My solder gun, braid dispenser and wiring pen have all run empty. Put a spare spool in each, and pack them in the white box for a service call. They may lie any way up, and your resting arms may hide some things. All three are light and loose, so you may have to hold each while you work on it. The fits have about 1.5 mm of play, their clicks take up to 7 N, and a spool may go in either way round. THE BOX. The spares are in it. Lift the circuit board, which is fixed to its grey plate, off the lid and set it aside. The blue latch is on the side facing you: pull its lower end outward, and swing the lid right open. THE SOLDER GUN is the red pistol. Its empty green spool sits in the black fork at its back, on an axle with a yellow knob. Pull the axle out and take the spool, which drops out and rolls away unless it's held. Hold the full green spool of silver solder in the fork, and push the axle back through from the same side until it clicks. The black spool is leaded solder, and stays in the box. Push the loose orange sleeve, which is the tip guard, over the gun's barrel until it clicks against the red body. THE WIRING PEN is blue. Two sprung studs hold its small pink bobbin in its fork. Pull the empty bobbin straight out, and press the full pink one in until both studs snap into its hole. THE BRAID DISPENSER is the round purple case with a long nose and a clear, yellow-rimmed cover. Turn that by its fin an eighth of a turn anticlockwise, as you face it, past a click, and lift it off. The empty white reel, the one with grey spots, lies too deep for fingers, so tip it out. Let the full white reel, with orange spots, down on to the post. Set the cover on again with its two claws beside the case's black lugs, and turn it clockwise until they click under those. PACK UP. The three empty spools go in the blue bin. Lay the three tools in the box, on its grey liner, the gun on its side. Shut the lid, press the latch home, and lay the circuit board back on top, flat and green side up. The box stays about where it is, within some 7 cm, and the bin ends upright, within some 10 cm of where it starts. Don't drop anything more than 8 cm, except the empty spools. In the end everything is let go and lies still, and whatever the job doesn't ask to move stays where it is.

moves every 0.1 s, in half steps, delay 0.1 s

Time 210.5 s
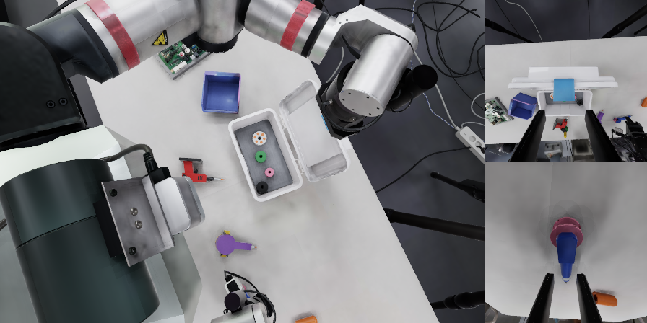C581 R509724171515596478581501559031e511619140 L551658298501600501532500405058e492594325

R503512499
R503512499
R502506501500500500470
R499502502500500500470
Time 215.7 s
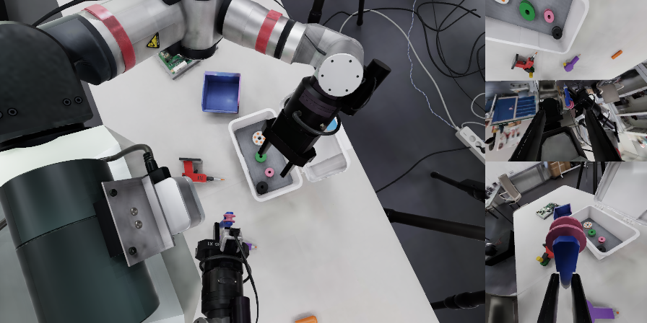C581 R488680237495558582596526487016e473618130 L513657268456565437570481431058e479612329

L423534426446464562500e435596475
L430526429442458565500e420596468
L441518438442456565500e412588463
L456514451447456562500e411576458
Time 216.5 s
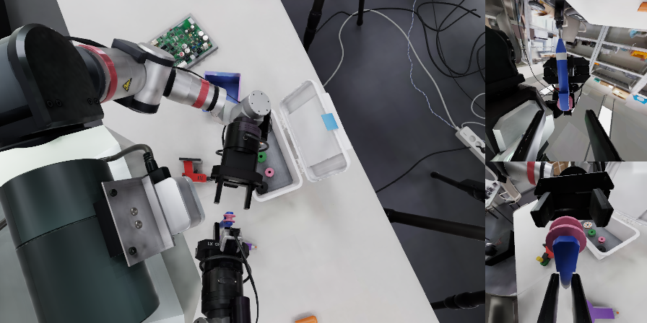C581 R488680237495558582596526487016e473618130 L494664249489475404596522484058e451640316

L498504499494492508500e483506493
hold
hold
hold
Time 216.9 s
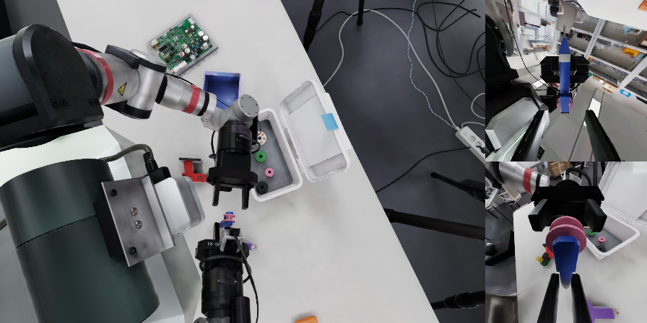C581 R488680237495558582596526487016e473618130 L494664249494472404596525486058e447642314

hold
L499496493500500500484
L499494487500500500484
L499492487500500500490
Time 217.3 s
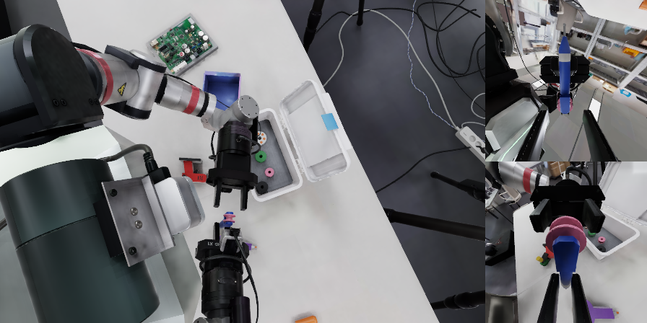C581 R488680237495558582596526487016e473618130 L494664247494472404596525487043e447642314

L499492487
L496494483
L496496479
L496496479
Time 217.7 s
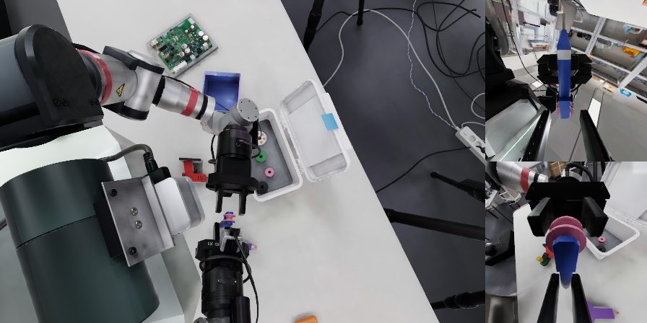C581 R488680237495558582596526487016e473618130 L494662244494472404596525487042e446642314

L498494480
L497496486
L498498490
L498500490
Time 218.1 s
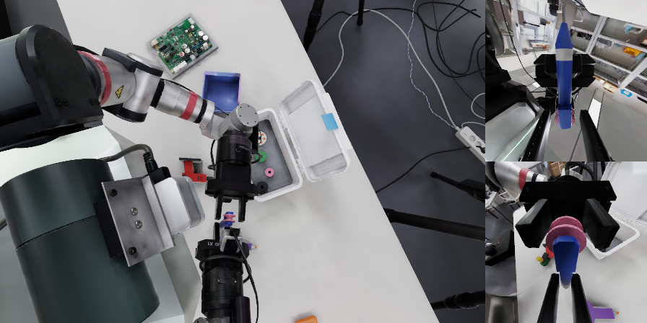C581 R488680237495558582596526487016e473618130 L493661241494472404596525487042e445643313

L499500493503500499460
L497500497502500501460
L497502501500502500474
L500502500500502500474
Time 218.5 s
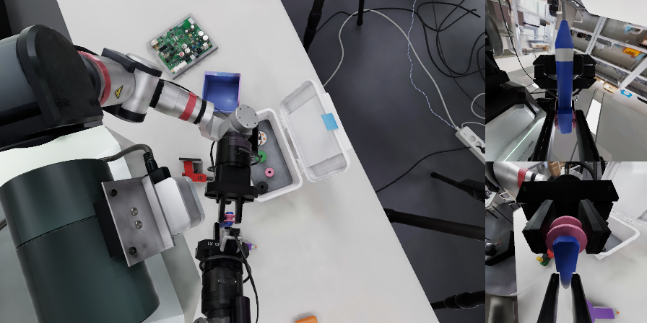C581 R487680237495558581596526487016e473618130 L493661240494472404596525487027e444643313

L500500500500500500474
L503490503
L505482504
L508476508
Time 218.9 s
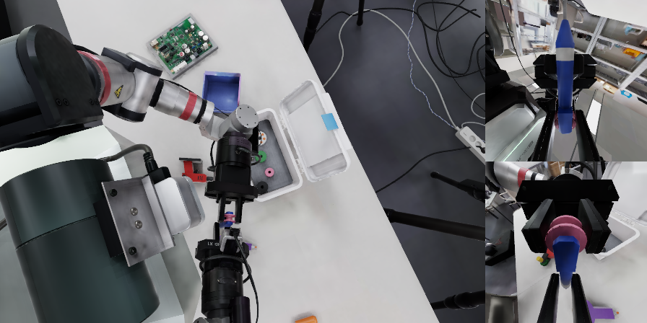C581 R488680237496557582596525487016e473618130 L493660240494473404596525486027e444643314

R499504497 L509474508
R499504497 L509474508
L508476508
L505486504
